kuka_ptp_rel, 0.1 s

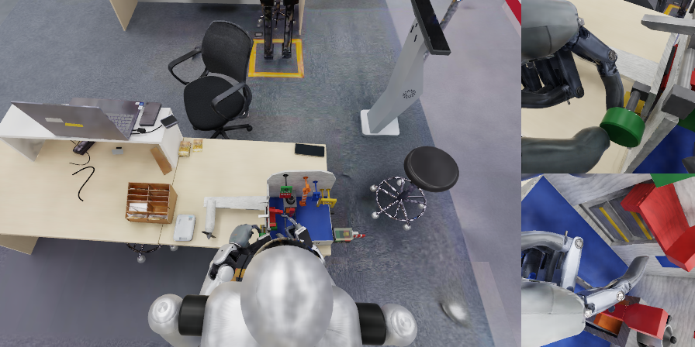R joints 1 9 21 -75 11 4 -22, 346 -12 169, 7 100 -1, 100 -7 0, 71, tips 52 100 119, 45 190 111, 15 109 55, -1 115 59, -24 114 57. L joints 12 -1 -24 -121 -51 -25 22, 301 70 195, 15 -59 -79, -99 -8 -13, 13, tips 39 -123 84, 42 -135 125, 17 -105 64, 1 -110 63, -23 -110 63. Camera -19 39 1316, 47 3 -88, 4 -100 -1

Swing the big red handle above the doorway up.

R: GRIP(76.6)
L: PTP_REL {A1 -0.02, A2 -0.10, A3 -0.02, A4 0.11, A5 0.06, A6 0.12, A7 -0.15}
L: GRIP(6.2)
